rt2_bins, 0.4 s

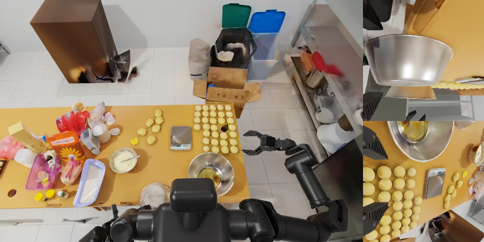R 451 -327 210, 37 64 -67, 92 -16 36, 80. L 138 211 25, 43 -84 -32, 15 -28 95, 106. Camera -104 22 1290, 55 1 -83, -2 -100 -2

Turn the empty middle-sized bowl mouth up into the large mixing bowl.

0 128 128 128 128 128 128 68 137 114 147 128 128 128 3
